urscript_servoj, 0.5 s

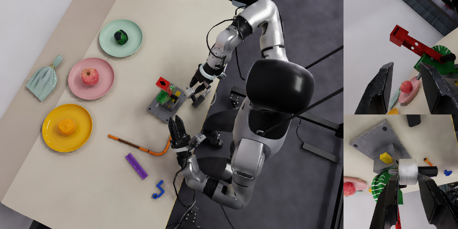R joints -102 -79 86 -37 -60 -43 17, 224 -57 127, 27 44 -86, -79 60 6, 24. L joints 7 29 2 -13 13 -49 -15, 239 88 170, 62 -71 32, -29 -59 -75, 33. Camera 153 304 972, 12 -27 -96, -91 -40 0
servoj([-1.7881, -1.3745, 1.4938, -0.6411, -1.0468, -0.7441, 0.3004]) # right
rq_move(179) # right
servoj([0.1186, 0.5075, 0.0314, -0.2248, 0.2329, -0.8495, -0.2630]) # left
rq_move(151) # left

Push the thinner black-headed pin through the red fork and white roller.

servoj([-1.5967, -1.7081, 1.4523, -0.4755, -1.6374, -0.4438, -0.5641]) # right
rq_move(255) # right
servoj([0.1176, 0.5095, 0.0327, -0.2410, 0.2343, -0.8354, -0.2674]) # left
